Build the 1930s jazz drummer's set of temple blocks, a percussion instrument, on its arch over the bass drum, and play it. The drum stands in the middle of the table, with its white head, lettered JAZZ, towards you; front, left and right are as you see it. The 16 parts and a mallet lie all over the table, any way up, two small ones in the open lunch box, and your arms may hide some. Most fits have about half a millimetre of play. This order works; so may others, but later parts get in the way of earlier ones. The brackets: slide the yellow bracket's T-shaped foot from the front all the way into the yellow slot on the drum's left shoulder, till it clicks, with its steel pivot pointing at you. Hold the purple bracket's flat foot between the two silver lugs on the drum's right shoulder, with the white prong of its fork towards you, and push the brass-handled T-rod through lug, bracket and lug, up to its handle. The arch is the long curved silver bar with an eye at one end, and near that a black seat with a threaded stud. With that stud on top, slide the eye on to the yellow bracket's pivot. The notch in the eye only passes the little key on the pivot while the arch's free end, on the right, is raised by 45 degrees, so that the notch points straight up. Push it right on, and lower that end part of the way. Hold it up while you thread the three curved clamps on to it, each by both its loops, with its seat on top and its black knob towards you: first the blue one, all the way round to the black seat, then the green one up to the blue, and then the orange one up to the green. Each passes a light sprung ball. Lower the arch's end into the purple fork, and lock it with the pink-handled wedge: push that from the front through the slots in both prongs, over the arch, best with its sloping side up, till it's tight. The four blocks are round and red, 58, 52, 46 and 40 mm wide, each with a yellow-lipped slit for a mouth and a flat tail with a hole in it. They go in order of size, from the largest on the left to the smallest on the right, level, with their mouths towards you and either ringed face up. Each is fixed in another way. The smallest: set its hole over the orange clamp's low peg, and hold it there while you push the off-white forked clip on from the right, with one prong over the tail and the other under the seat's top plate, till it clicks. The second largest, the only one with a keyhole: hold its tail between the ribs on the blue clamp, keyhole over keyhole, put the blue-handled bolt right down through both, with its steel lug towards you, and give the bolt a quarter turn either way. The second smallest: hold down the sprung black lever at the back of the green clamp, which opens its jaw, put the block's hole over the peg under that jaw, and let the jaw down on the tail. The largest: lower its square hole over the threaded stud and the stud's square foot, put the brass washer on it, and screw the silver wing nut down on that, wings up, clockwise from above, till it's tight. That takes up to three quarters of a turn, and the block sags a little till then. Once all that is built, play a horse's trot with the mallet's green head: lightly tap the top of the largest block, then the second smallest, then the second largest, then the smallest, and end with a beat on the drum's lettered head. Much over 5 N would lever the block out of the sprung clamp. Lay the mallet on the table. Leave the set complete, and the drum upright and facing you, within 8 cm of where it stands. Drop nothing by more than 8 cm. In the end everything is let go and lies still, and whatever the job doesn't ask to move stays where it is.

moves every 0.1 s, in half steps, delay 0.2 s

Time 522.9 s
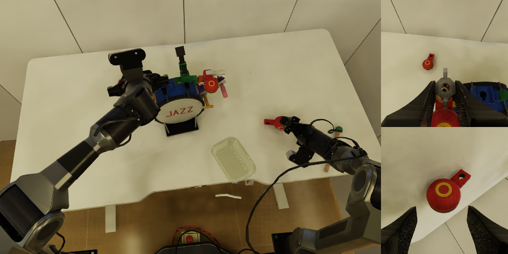C564 R581704354473564572417446517066 L465651363483564575597497525024

R501494498 L498514499
R501494498 L498510499
R502494499 L498506499
R502494499 L496506499
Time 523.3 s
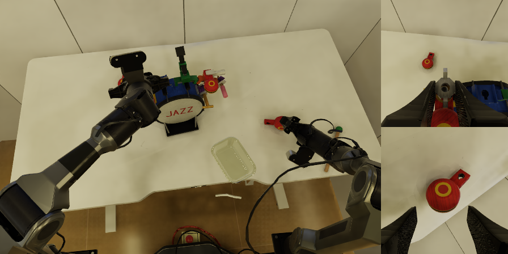C564 R581704354473564572418446518066 L465653363483564575597497525024

R502494501 L496506499
R500494500 L496506499
R500494500 L496506499
R500494500 L496506499
R500494500 L498506499
R500494500
hold
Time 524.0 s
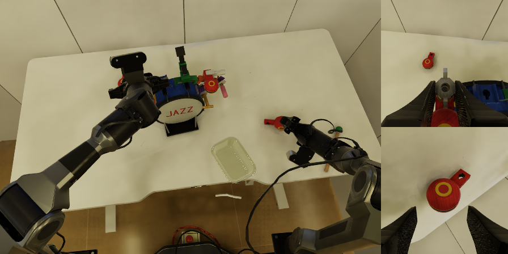C564 R581703354474564572418446518066 L465654363482564575597497525024

hold
hold
hold
hold
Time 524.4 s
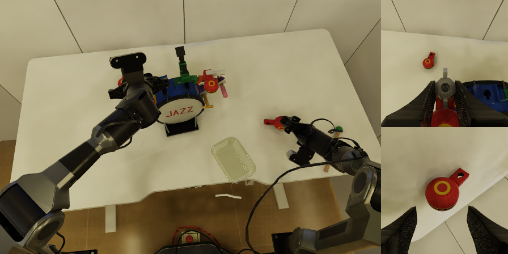C564 R581703354473564572417446517066 L465654363482563575597497525024

L500504500
L500510500
L500514500
L500514500
L500514500
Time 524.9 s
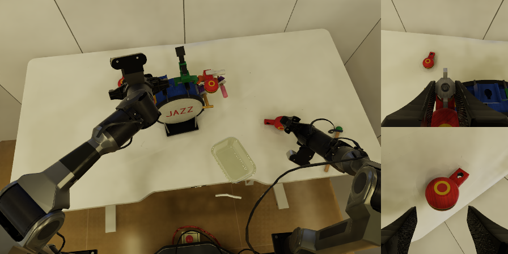C564 R581703354473564572417446517066 L465655363482563575597498525024

L500516500
L500510500
L500506500
L501506498
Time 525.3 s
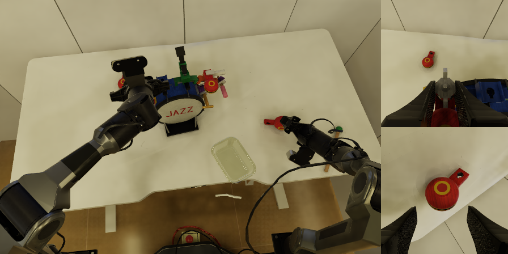C564 R581703354473564572417446517066 L465657363482563576597497525024

L501506498
L501506498
L501506498
L501506498
L501506498
L501506498
L500506500
L500506500
L501506498
L501506498
L500504500
L501506498
L501506498
L501506498
L501504498
L501506498
L501504498
L501504498
L501506498
L500504500
L501504498
L501504498
L501504498500514500490
L501502498500530500490
L502502499499540502490
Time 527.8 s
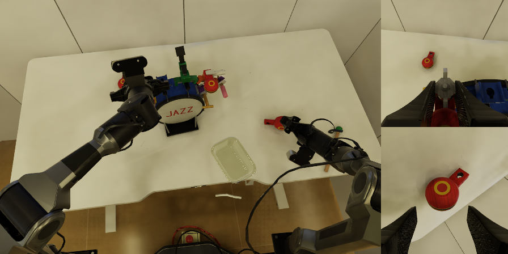C564 R581703354473564572417446517066 L465657363483562576597497524024

L502502499499544502490
L503502497499544502490
L503502497499544502490
L503502497499544502490
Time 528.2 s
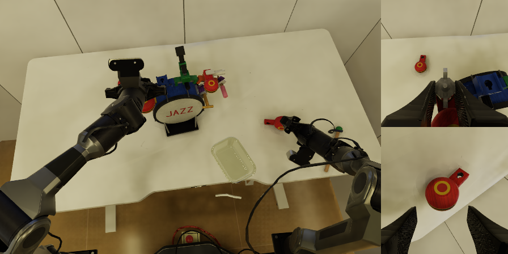C564 R581703354473564572417446517066 L465657363501562579600498500024

L503502497500544500490
L501502496499544502490
L501502496499544502490
L501502496499544502490
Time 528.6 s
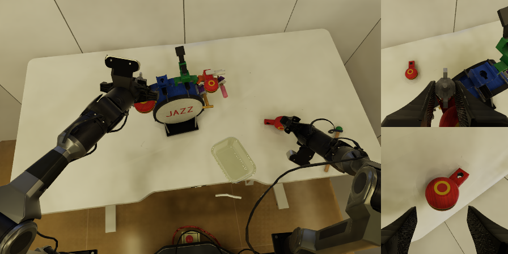C564 R581703354473564572417446517066 L465657364520562576597499475024

L502502494499546502490
L502502492499546502490
L502504492499546504490
L502504494499546504490
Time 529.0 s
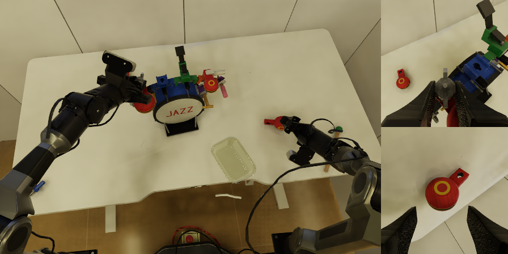C564 R581703354473564572417446517066 L466657364538562569588499452024

L504502495497548503490
L504502493497548503490
L505502491498550501490
L505502491498550501490
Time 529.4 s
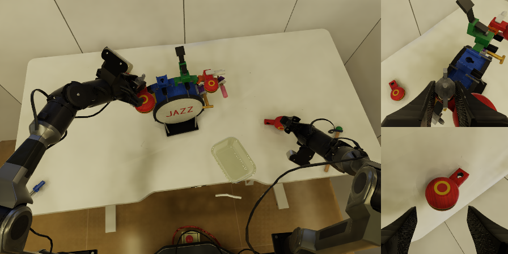C564 R581703354473564572417446517066 L466657364552563558574501432024

L505502491498550501490
L503502490498548501490
L501502490499548502490
L500502492500534500490
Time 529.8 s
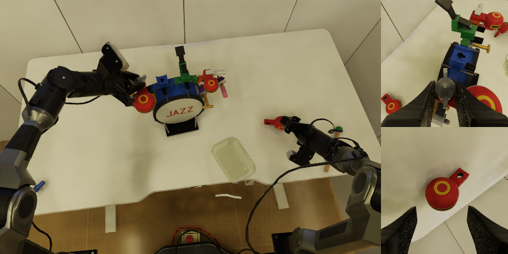C564 R581703354473564572417446517066 L466657364565563543555501416024

L500502492498520499490
L500500494498510499490
L499502496498506499490
L499502496
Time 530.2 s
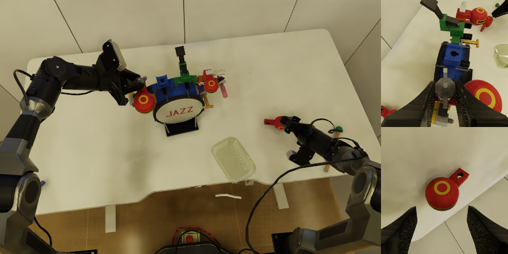C564 R581703354473564572417446517066 L467657364569563534543502410024

L499502496
L499502496
L499502496
L499502496
hold
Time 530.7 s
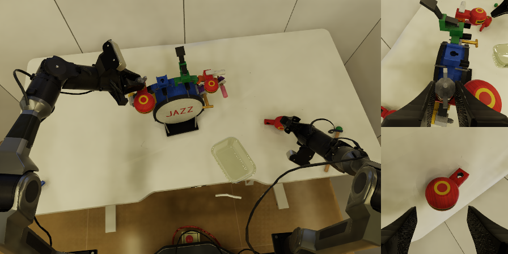C564 R581703354473564572417446517066 L467657363570563534543501409024

hold
hold
L501494498
L502486501
L502486501498500501514
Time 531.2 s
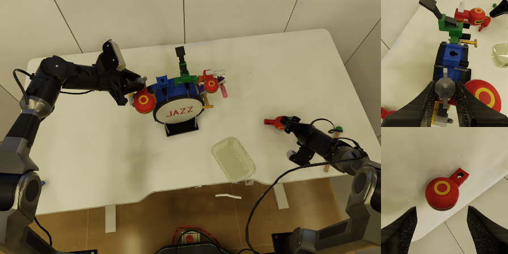C564 R581703354473564572417446517066 L467657363570563533542501409024

L502486501500500500510
L502486501502500501507
L503482505
L503480505506496500500
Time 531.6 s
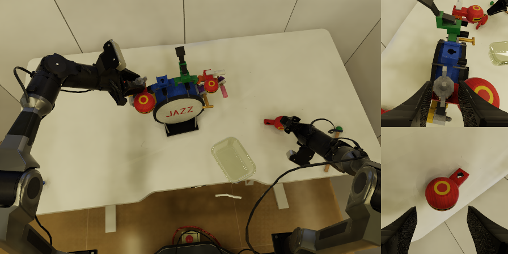C564 R581703354473564572417446517066 L467658363570565530540498408034

L503478505507496498500
L502472507505480497528
L504464507505464497528
L504462507507452496515
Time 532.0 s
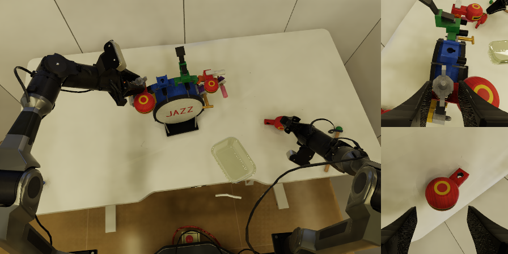C564 R581703354473564572417446517066 L467658363570565530541498409046

L507466506507450496500
L502468509509446496500
L499466512509444496500
L498466514512444495500
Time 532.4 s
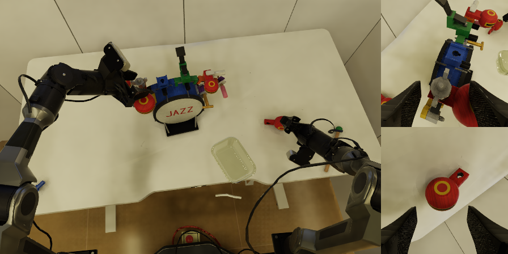C564 R581703354473564572417446517066 L467658362560566545562497422061

L496464513512446495500
L496462513512446493500
L497460512512446493500
L499458512513446491500
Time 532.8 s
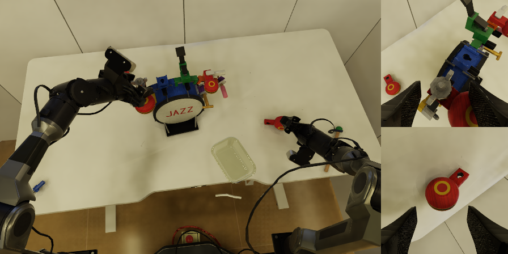C564 R581703354473564572417446517066 L467658363543568559582498443061

L499458510515448492500
L502458509515448492500
L502460507515450492500
L502466507513450491500
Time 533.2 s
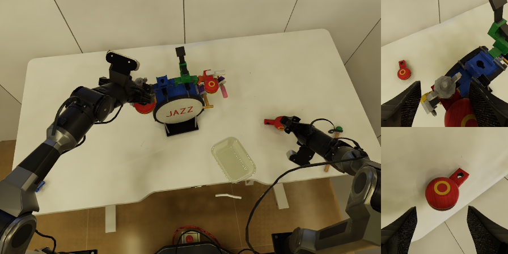C564 R581703354473564572417446517066 L465658363522568570595500470061

L502470507511452491500
L504474507511452491500
L505476506511452491500
L505478506509452492500
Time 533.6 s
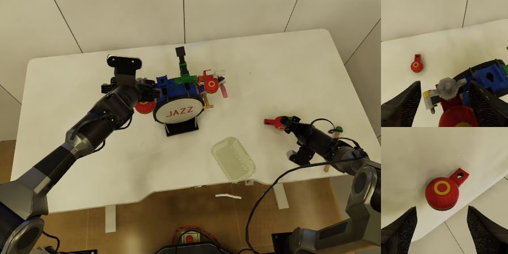C564 R581703354473564572417446517066 L464658363501566575600501498061

L505480504509452492500
L503480503509452492500
L504482501509452492500
L504478501509470492500
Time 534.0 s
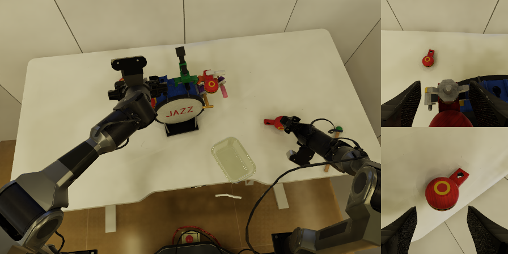C564 R581703354473564572417446517066 L464659363479565573596500527061

L504478501508486494500
L507474504508496494500
L511474505510500495500
L512474503508502494500
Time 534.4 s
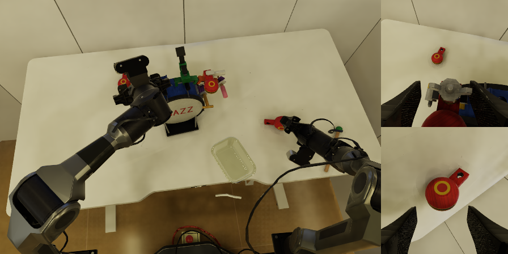C564 R581703354473564572417446517066 L463659363469565570592500540061

L512476503508504494500
L512476503507504496500
L512476503507504496500
L512476503507504496500
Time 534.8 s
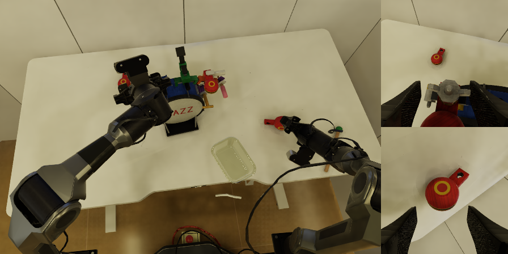C564 R581703354473564572417446517066 L464659363469564570592500540061

L512476503507504496500
L512476503507504496500
L510478503507502496500
L508482502506502495500
L504486501504500495500
L502488501
L500490500
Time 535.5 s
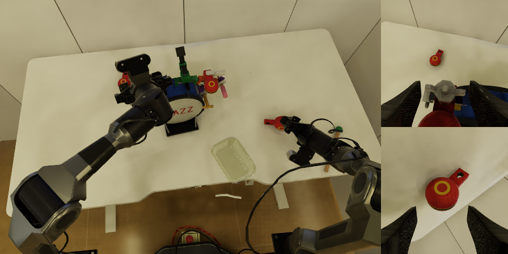C564 R581703354473564572417446517066 L465658363470563571592499540061

L500492500
L500490500
L500492500
L500492500
L500490500
L500490500
L500492500
L500492500
L500492500
L500492500503500497495
L500492500503500497495
L500492500503500497493
L500494500501502498493
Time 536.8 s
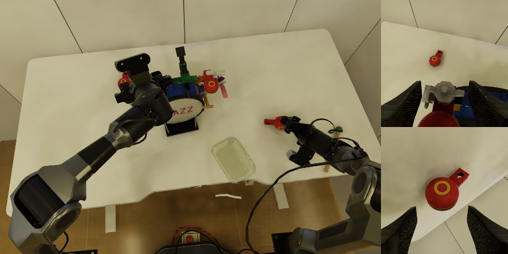C564 R581703354473564572417446517066 L465657363470563572592498540057

L500494500501502498493
L500494500501502498493
L500496500501500498493
L500496500501500498493
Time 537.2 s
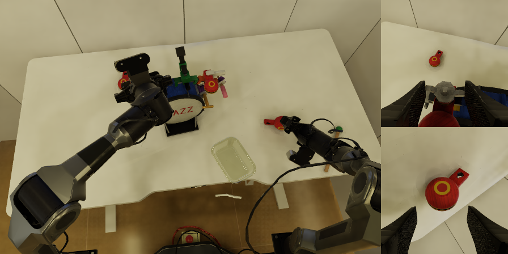C564 R581703354473564572417446517066 L465657363470563572592498540046

L500496500501502498493
L500496500501502498495
L502496501501502498495
L500496500501500498506
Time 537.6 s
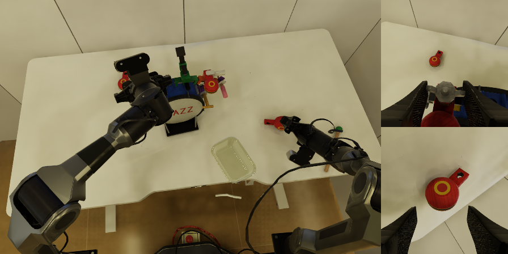C564 R581703354473564572417446517066 L465657363470563572592498540044

hold
L500496500
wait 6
L502500501502516501500
L504500501502530501500
L504502501501542502500
L504502501499544502500
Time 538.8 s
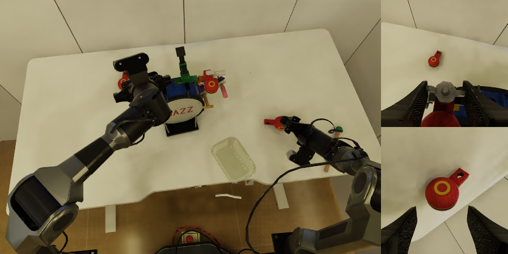C564 R581703354473564572417446517066 L465656363475563574594497534044

L506502500499546502500
L506502500499546502500
L506502500502546501500
L505502497502546501500
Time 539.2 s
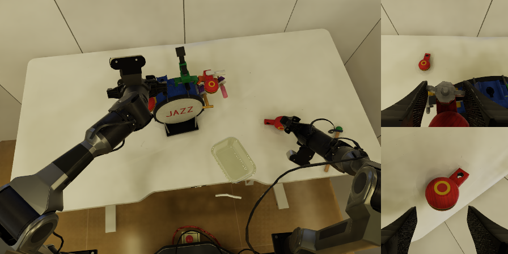C564 R581703354473564572417446517066 L465656364494563577600498509044

L507502498502544501500
L507500498502544501500
L505500497502546501500
L505500497502546501500
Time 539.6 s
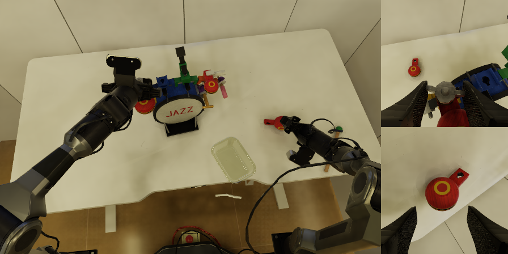C564 R581703354473564572417446517066 L465656364513563576599499484044

L506500495502544501500
L506500495500544500500
L504500495500544500500
L506500493500544500500
